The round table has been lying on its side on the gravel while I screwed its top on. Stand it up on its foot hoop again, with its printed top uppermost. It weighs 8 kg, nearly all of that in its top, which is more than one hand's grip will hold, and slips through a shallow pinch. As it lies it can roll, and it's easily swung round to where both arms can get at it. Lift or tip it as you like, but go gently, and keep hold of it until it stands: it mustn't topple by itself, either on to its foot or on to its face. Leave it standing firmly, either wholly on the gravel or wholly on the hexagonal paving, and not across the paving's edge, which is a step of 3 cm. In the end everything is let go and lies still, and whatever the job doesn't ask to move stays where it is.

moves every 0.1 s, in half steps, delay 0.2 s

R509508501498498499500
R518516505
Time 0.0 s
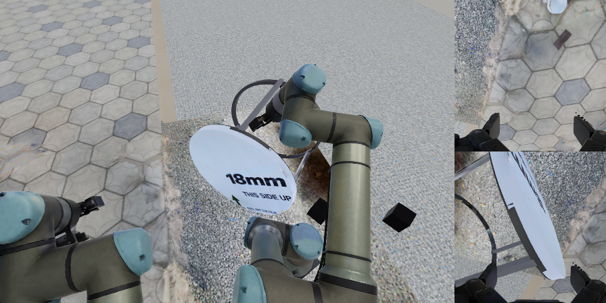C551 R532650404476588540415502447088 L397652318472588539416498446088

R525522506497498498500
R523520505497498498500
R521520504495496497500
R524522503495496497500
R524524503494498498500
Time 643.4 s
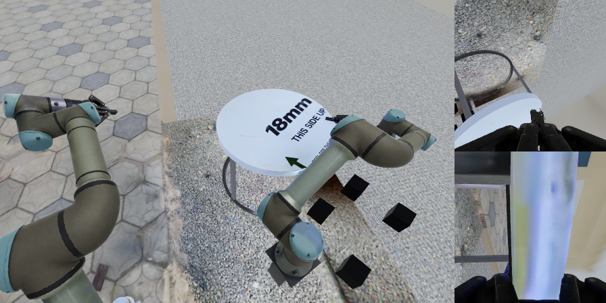C551 R631713476408500539501400500047 L385659433564554554474449582001

R501498506
R500498504
R500498504
R500498504
R500498504
R501498506
R501498506
R500498504
R501498503
R501500503
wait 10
R502500501500502500514
hold
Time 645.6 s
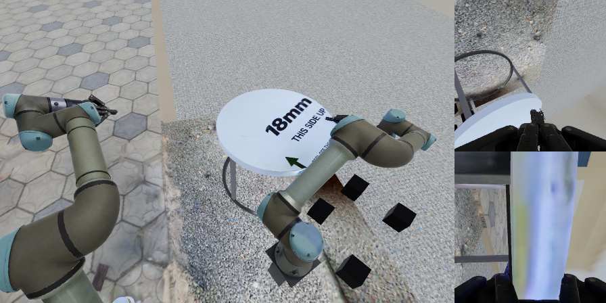C551 R631713476408500539501400501047 L385659433564554554474449582001

hold
R501500503501500498491
R501500503501500498486
R501498503500500500486
hold
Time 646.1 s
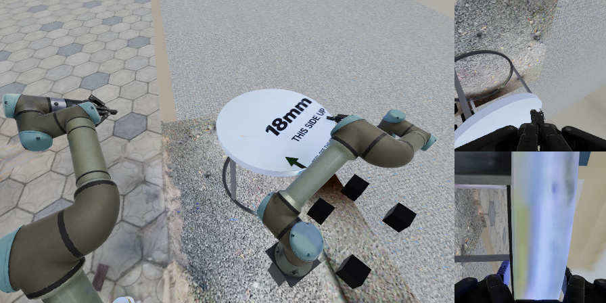C551 R631713476408500539500400500047 L385659433564554554474449582001

hold
hold
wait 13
R499500502500500500509
R499500502500500500509
R499500502500500500508
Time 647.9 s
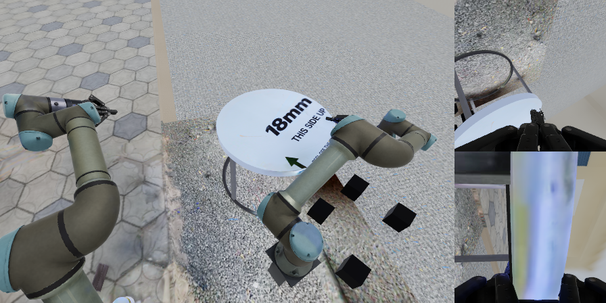C551 R631713476408500539501400501047 L385659433564554554474449582001

hold
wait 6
R500500500500500500509
R500500500500500500509
R500500500500500500508
hold
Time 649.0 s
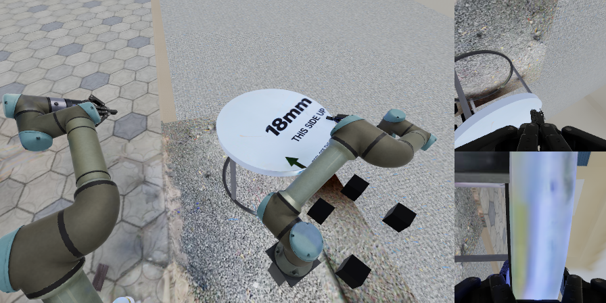C551 R631713477408500539501400501064 L385659433564554554474449582001

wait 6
R500500500500500500509
R501500498500500500509
R501500498500500500509
hold
hold
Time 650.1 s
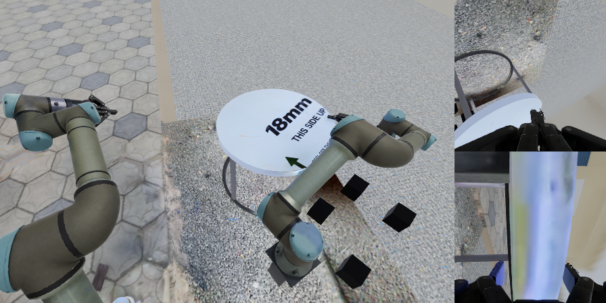C551 R631713477408500539501400501073 L385659433564554554474449582001

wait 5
R500500500500500500506
R500500500500500500506
R500500500500500500506
hold
hold
hold
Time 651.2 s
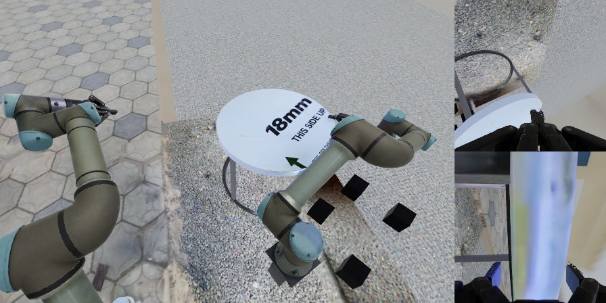C551 R631713476408500539501400501079 L385659433564554554474449582001

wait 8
R508500498500500500509 L500500500500502500540
R518500495500500500509 L500500500500502500540
R527500491500500500508 L500498500502502501540
R529500488 L500500500500500500540
R530500486 L500500500500500500540
R520500491 L500500500500500500540
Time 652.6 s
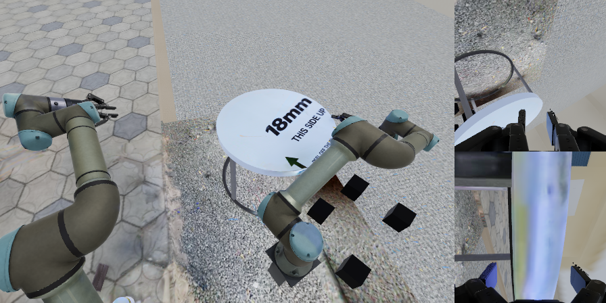C551 R635713475408500539501400501088 L385659433565554554475449582048

R520502491 L499500502500500500534
R523500491 L499500502500500500520
R532500487 L500500500500500500507
R532500487
R526502488
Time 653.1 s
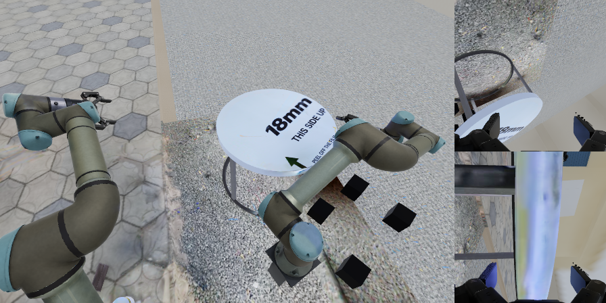C551 R640713472408500539501400501088 L385659433565554554475449582088

R525500487
R525498487
R528498485
R528498485
R525500487
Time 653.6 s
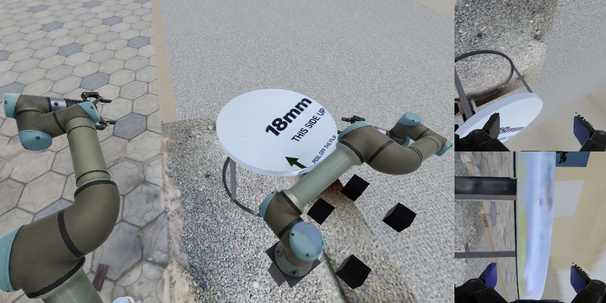C551 R646712469408500539501400501088 L385659433565554554475449582088

R524498484
R523498482
R527494479
R526496481
R521496485
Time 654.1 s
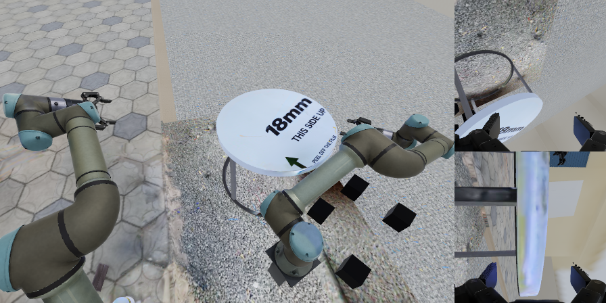C551 R652712465408500539501400501088 L385659433565554554475449582088

R518496483
R516494482
R517492480
R516492482
R515492484
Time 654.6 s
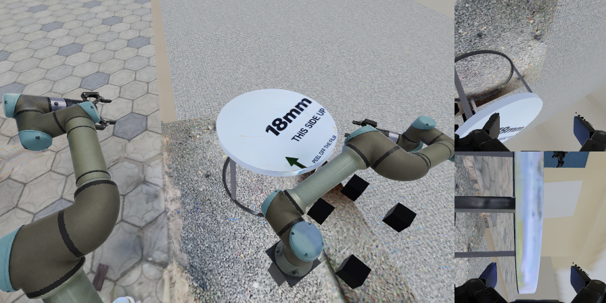C551 R656710461408500539501400501088 L385659433565554554475449582088

R512494484
R509494489
R506494490
R506492490
R506492490
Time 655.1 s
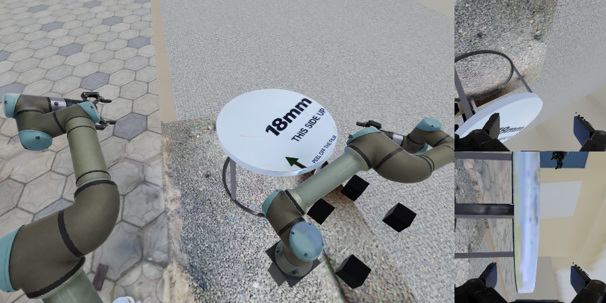C551 R659709458408499539501400501088 L385659433565554554475449582088

R506492490
R505492492
R505492492
R504494493
R504494493
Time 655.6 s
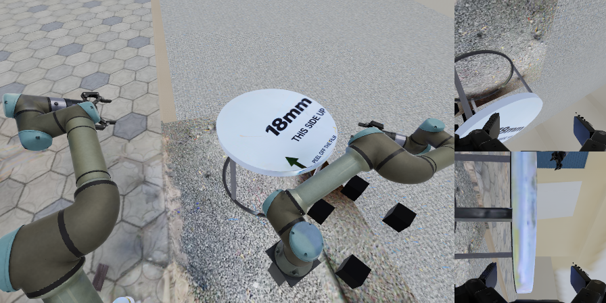C551 R660709456408499539501400501088 L385659433565554554475449582088

R502494494
R502494494
R500494496
R502496497
R502494497
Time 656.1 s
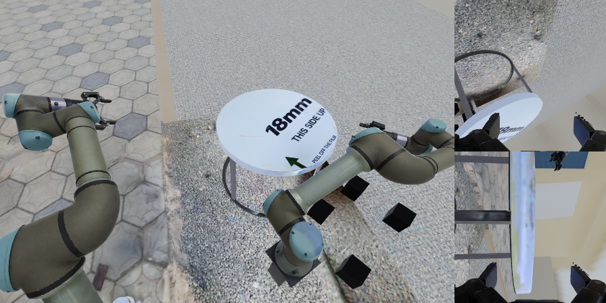C551 R661708455408499539501400501088 L385659433565554554475449582088

R503496495
R503496495
R502496497
R500496496
R500494496
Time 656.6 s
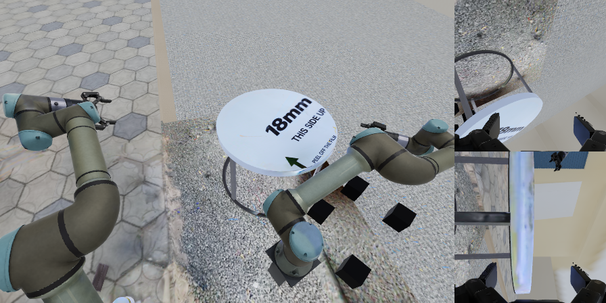C551 R661707454408500539501400501088 L385659433565554554475449582088

R500496496
R502498497
hold
hold
hold
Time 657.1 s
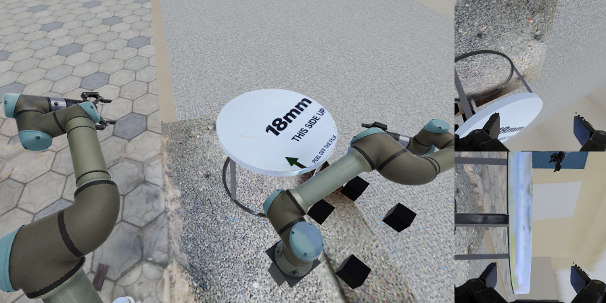C551 R662707453408500539501400501088 L385659433565554554475449582088

hold
hold
hold
hold
hold
